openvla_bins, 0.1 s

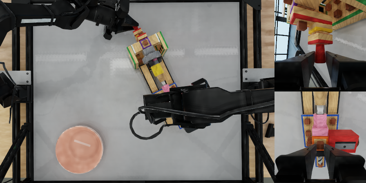R 118 28 572, 1 2 100, 90 -44 0, 13. L -10 -237 637, 89 13 43, -45 22 87, 18. Camera 716, -1 -1 -100

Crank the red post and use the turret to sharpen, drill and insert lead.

127 127 128 128 128 128 0 128 128 128 128 128 128 0
